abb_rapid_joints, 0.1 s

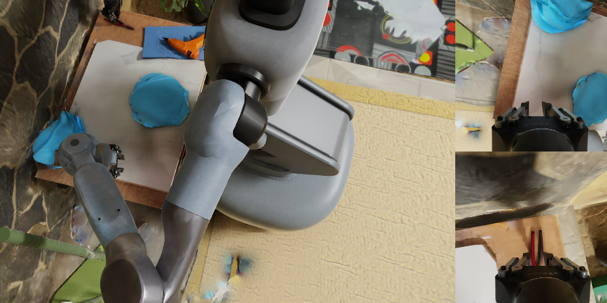R joints 12 61 -83 57 138 -32 36, 580 -236 354, 15 -2 -99, -11 -99 0, 24. L joints 15 -9 40 -118 -151 34 -57, 301 283 515, 0 -20 -98, 27 -94 19, 25. Camera -81 477 1690, 9 -26 -96, -95 -31 0
T_ROB_R: MoveAbsJ [11.6,61.0,-83.3,57.3,138.0,-31.8,35.6], vmax, fine, tool0;
T_ROB_R: g_MoveTo 24.1;
T_ROB_L: MoveAbsJ [14.7,-9.2,40.2,-118.1,-150.9,33.5,-57.3], vmax, fine, tool0;
T_ROB_L: g_MoveTo 24.8;

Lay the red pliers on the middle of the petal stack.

T_ROB_R: MoveAbsJ [14.1,58.9,-83.0,62.4,139.0,-31.9,38.3], vmax, fine, tool0;
T_ROB_R: g_MoveTo 0.0;
T_ROB_L: g_MoveTo 25.7;
